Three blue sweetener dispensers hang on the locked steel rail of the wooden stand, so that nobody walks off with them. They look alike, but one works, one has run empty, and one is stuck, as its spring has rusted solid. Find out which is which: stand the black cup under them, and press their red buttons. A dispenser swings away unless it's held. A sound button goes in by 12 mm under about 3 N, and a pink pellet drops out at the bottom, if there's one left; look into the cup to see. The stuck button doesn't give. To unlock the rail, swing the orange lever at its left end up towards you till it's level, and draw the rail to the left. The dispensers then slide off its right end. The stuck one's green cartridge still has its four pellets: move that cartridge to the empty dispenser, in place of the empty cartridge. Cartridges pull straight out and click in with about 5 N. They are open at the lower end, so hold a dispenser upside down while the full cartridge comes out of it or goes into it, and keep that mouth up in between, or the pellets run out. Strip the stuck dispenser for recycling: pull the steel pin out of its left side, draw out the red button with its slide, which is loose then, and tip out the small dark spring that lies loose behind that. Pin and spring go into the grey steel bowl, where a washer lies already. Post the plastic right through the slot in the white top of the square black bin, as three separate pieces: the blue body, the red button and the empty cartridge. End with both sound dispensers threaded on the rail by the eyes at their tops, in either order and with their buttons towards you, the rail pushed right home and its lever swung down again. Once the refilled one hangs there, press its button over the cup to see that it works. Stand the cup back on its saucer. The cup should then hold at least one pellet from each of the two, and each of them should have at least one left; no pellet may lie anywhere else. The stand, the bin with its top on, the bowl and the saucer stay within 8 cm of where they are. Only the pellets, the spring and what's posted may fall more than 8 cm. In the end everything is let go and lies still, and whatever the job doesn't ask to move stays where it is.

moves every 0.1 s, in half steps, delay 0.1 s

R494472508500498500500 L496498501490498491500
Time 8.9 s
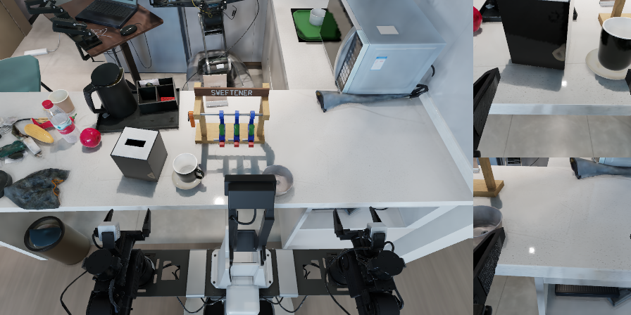C557 R584685326495504600600499505101 L421686324498510599600499502101

R491442518497496499500 L494502502482498483500
R496436518 L499500503480500485500
R494438525499498498500 L499502504480500485500
R494438534499496498500 L495502504478496484500
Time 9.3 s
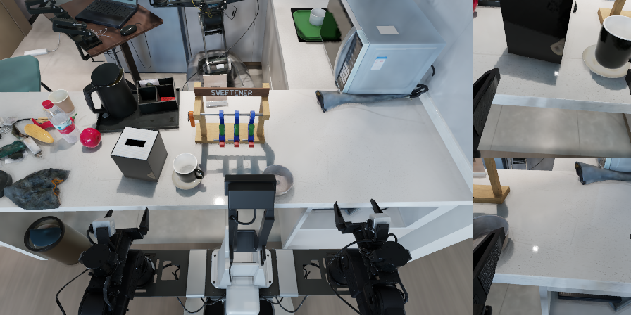C557 R582677329492506599600500509101 L420685324497519598599488505101

R495434542497496499500 L497502505478498484500
R491440549497494499500 L497500505478496486500
R498446558498498501500 L500500506477496489500
R497452560496496501500 L496500508477494487500
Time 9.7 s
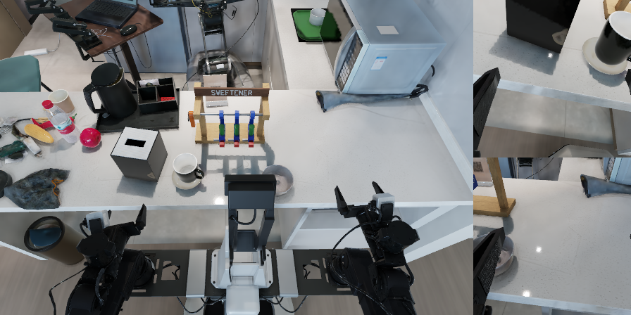C557 R581665337489508599599499512101 L419684325496531595597477512101

R487458561496490499500 L494500508475492489500
R486462566498490501500 L501500510476496491500
R485468568498490501500 L497498511475492489500
R474476568498488501500 L498498513476492491500
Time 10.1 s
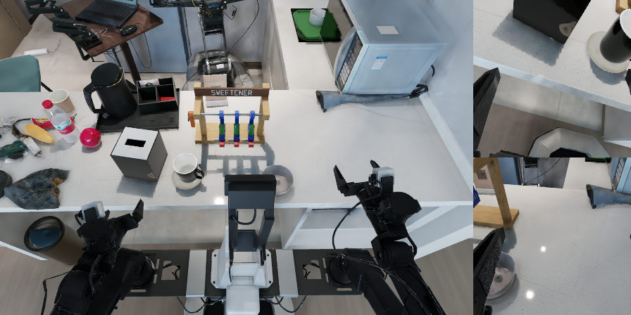C557 R580658349483510598599500517101 L417683326492545589592470524101

R468482568498486501500 L505496515475494494500
R463488567497486499500 L501498515475490496500
R455496560497486499460 L498496518476488498500
R444502553498484501460 L496496520476484498500
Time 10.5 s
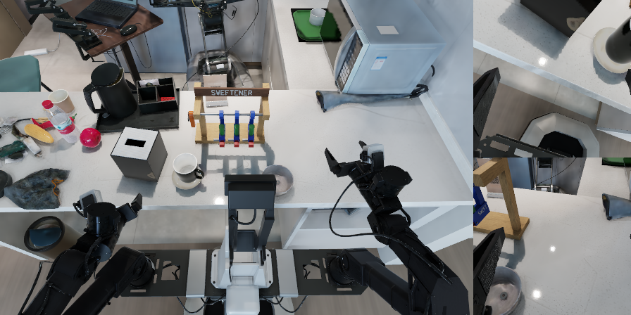C557 R573655362475512596597501525094 L416682329488557581589469534101

R438506548498482501460 L494494521476482498500
R434510537500482500460 L506494525478486503500
R429514528500484500460 L508492529479484505500
R427516522497484499462 L519494532477492508500
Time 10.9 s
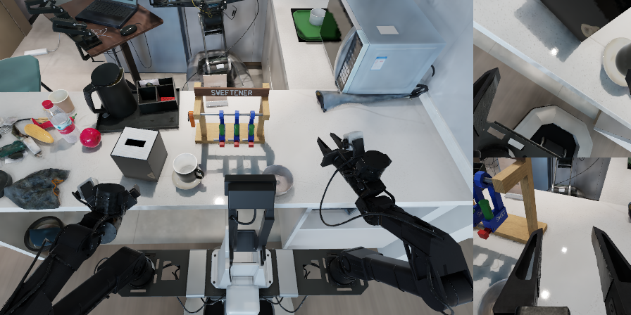C557 R561656371464512593593501536031 L415679333478567571581472551101

R454512513497488499478 L509500520485494505500
R454510509500490500500 L515498525488494508500
R439510508503488501500 L517492530489486512500
R423522509500484500500 L526490540484488516500
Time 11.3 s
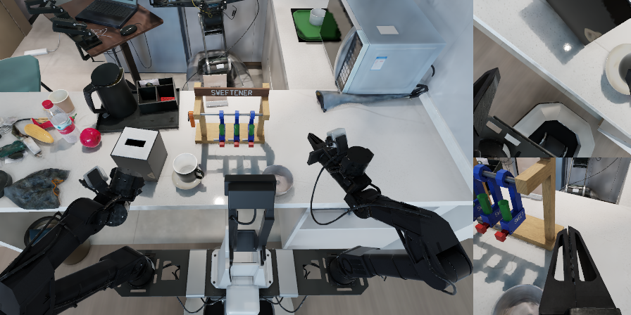C557 R551658373457512589590500543000 L416677337469571563576479561101

R453518505497490499500 L520500527487494511500
R454516501497492499500 L525498532492494513500
R442514496500490500500 L531492536496490518500
R423522496500486500500 L546492548493492523500
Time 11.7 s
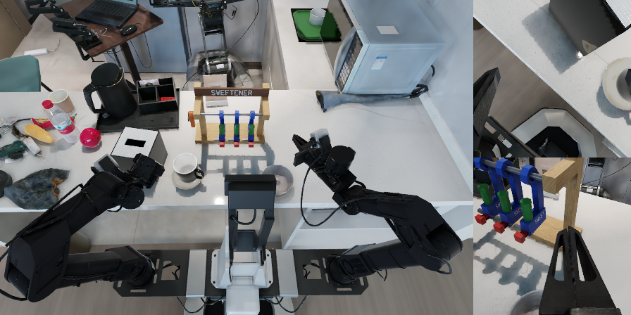C557 R540662374451514586587500550000 L420675343458570557571486569101

R423526492500486500500 L554498547496494527500
R426526487499486498500 L562502547503498527500
R427526484499486498500 L568504545503500527500
R454514490500492500500 L545506527498502518500
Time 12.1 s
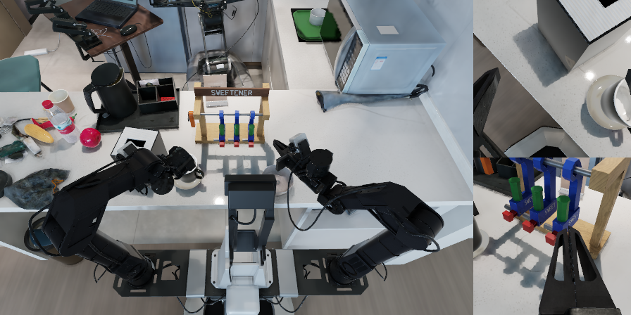C557 R526667372443514581582500557000 L429672352444561556568494573101

R482502498 L548512524501506516500
R498494501 L559512525510504518500
R500494500 L575516530509506520500
R500494500 L551518521501506516500
